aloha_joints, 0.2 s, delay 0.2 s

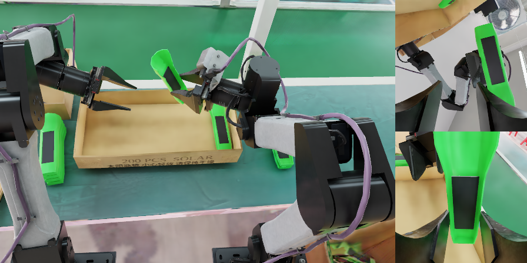R joints 6 86 36 47 -60 -21, 356 -31 201, 41 91 -3, 87 -38 32, 41. L joints 6 121 90 -80 65 -30, 340 87 173, -4 -91 -40, 78 -28 56, 46. Camera -124 3 718, 56 -11 -82, -6 -99 9
[0.113, 2.108, 1.577, -1.390, 1.130, -0.523, 0.52, 0.098, 1.504, 0.621, 0.824, -1.041, -0.371, 0.47]

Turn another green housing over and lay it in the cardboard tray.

[0.124, 2.052, 1.551, -1.484, 1.222, -0.515, 0.53, 0.222, 1.667, 0.556, 1.307, -1.156, -0.410, 0.33]
